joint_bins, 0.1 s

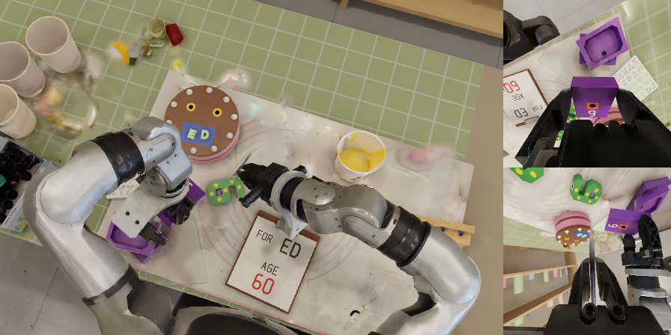R joints -89 -45 60 -14 -61 -43 20, 258 81 162, 24 74 -63, -87 45 21, 8. L joints -135 69 -136 -8 23 -77 -35, 176 193 99, -19 15 -97, 43 90 5, 60. Camera 78 9 924, 24 8 -97, 31 -95 0

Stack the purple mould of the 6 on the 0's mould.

128 128 128 128 128 128 128 0 125 133 125 121 95 142 90 60
